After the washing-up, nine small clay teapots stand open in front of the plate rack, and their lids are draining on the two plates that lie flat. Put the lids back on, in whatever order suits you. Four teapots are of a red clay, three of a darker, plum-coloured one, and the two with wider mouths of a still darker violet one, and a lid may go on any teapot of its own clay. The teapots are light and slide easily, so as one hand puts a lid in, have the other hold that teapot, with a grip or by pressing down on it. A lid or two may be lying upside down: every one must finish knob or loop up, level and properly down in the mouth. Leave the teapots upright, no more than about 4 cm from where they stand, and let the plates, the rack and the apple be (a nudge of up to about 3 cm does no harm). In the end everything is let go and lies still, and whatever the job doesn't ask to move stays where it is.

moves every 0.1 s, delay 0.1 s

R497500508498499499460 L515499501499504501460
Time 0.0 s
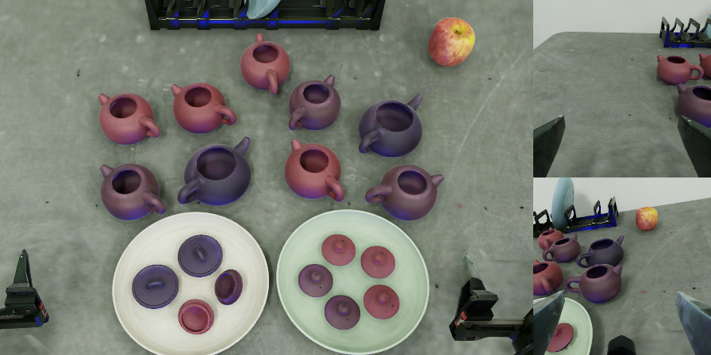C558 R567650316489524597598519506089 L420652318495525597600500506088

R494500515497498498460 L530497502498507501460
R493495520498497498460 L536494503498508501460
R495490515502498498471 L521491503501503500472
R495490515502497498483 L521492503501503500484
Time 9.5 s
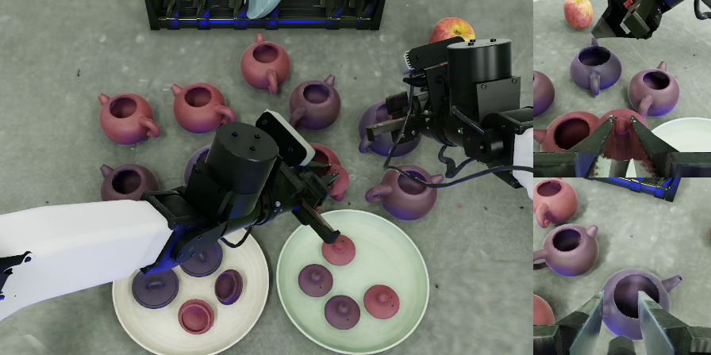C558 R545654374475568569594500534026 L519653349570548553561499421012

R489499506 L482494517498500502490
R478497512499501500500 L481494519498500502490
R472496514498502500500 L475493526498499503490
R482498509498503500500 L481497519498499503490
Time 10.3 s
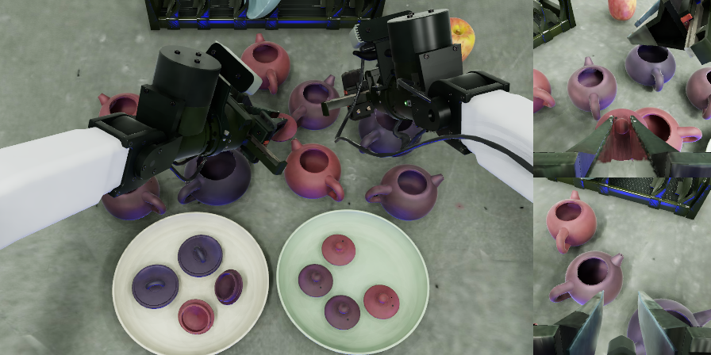C558 R531652382476569568594500533026 L503649367565555553564498423012

R483503509498504499500 L482502517497500503490
R480504512498504499500 L482501520497501503490
R473504513499503499500 L475501525497499503490
R482504509499503500500 L480502517497499502490
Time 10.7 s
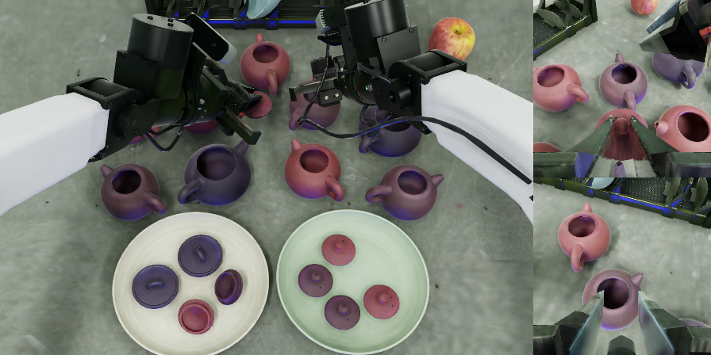C558 R522652387478570567595500531026 L495649376562559552565499424012

R483506510498504499500 L482502517497500502490
R480507513498504499500 L482501520496501503490
R476510512498503499500 L477502524496499503490
R483509507498503499500 L481504516497499503490
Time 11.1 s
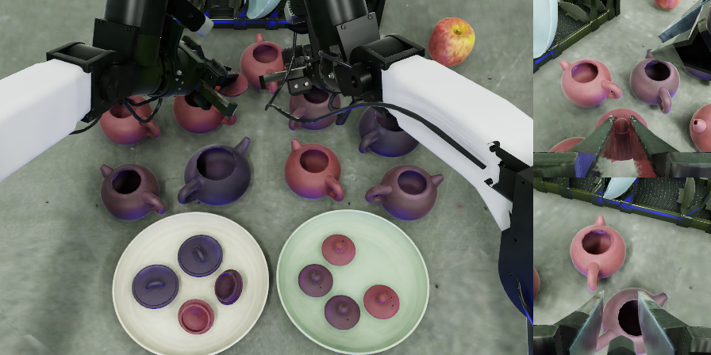C558 R513654392480571567596500529026 L487649385559562552567498426012

R488509507498503499500 L485504513497500502490
R489509507499503499500 L490503511497501501490
R490510506499503499500 L488503511
R491510504 L489503509498500501490
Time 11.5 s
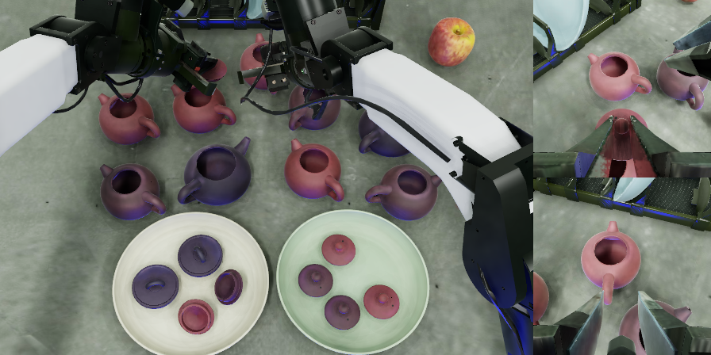C558 R508657395481572566596500527026 L480650391556565551568498427012

R494507504 L493502507
R495506503 L496501505498501501490
R496506502 L496502504
R496506502499502500500 L495502504
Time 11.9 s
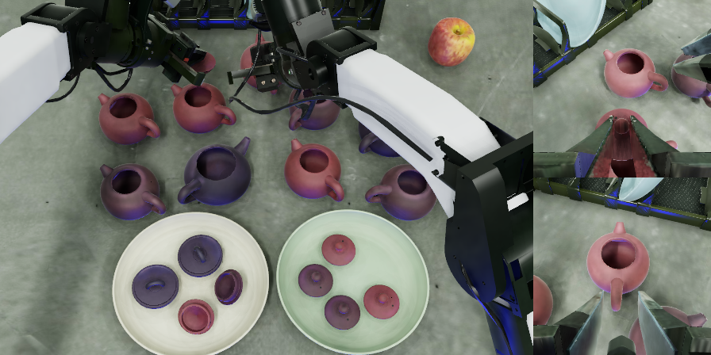C558 R505659396482573566597500526026 L477651395555567550569498427012

R496506502 L496502504499500501490
R496506502 L496502504
R497505502 L497501502
R499504501 L498501501
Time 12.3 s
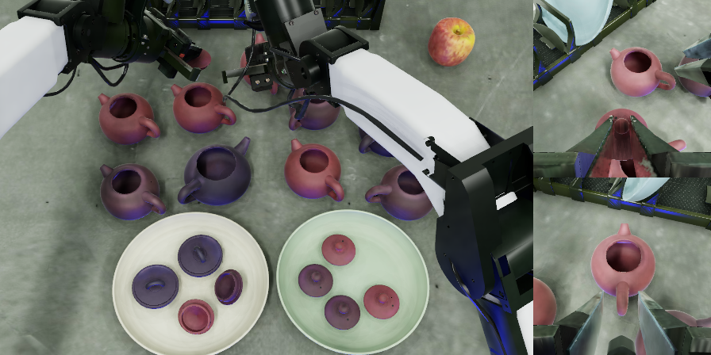C558 R503660397482573566597501526026 L475651397554567550569499427012

R501503500
R501503500
R501503500
R501503500
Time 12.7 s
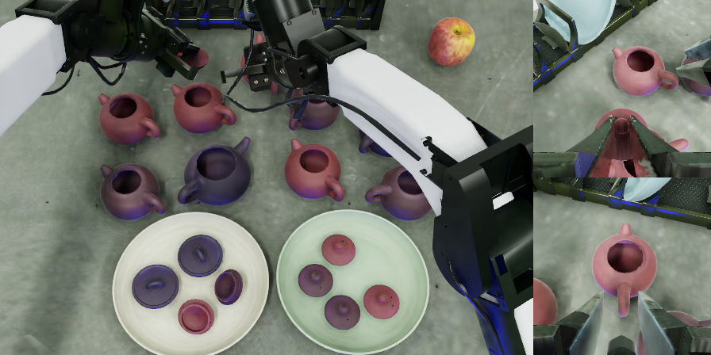C558 R503660397482573566597501525026 L475651397554567550569499427012

R500503500
R500502499
hold
hold
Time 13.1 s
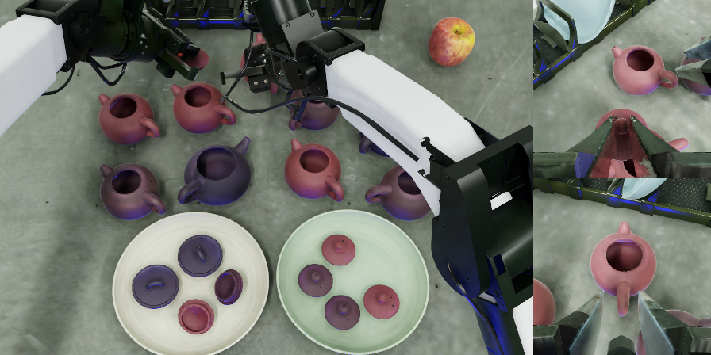C558 R503661397483573566597500525026 L475651397554568550569498427012

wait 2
R501509501
R501516502
R501517503
R502515504500501500500
R502510504
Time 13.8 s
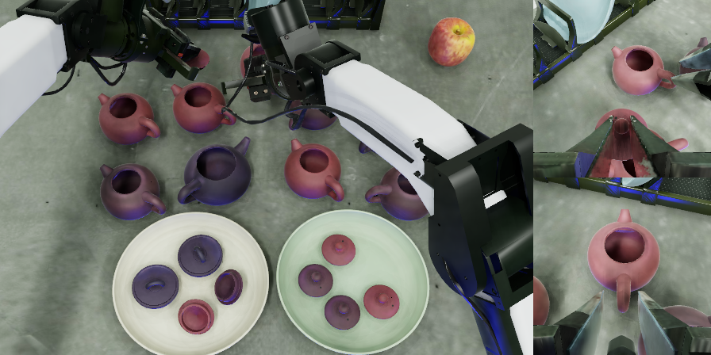C558 R503666397483574565597500524026 L475652397554568550569498427012

R502508504
R502508504
R502509504
R502509503
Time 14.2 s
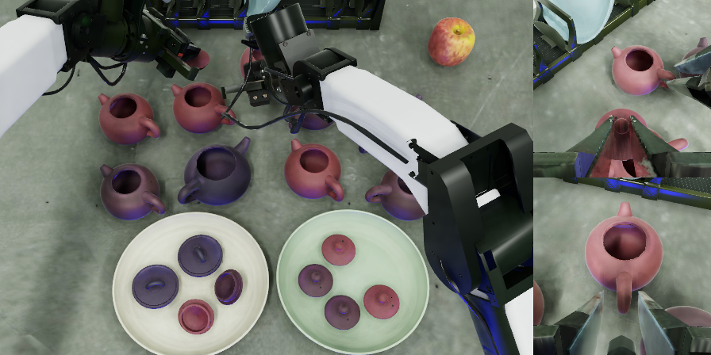C558 R503669398484574565597500524026 L475651397554568550569498427012

R502508503
R502506503
R502504503
R502502503
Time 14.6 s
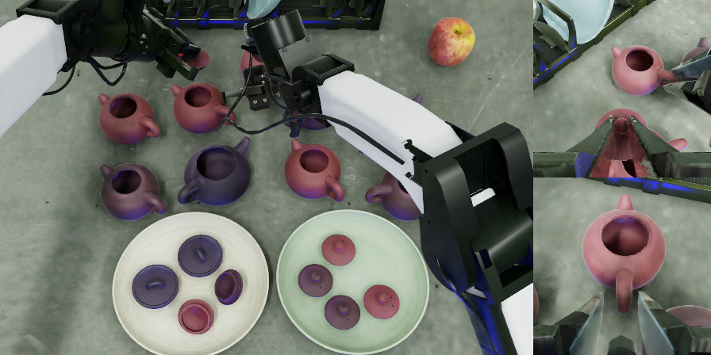C558 R503672398484574565597500524026 L475651397554568550569498427012

R502501502
R502500502
R502500502
R502500502
R502500502
